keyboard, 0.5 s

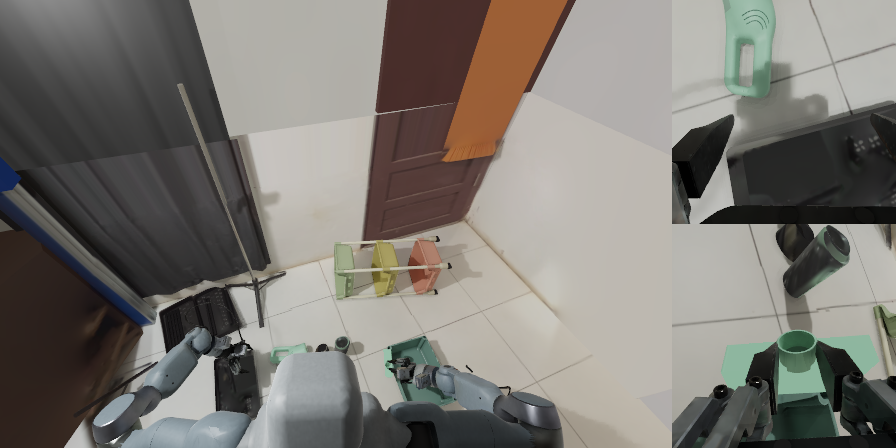R 255 1353 410, -62 67 39, -6 -54 84, 28. L -383 1348 425, 51 86 3, 6 0 -100, 97. Camera 1550, 1 72 70, 100 -1 0

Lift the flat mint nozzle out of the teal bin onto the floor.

R> a27 f33 s4 k8 e14 j12 x28
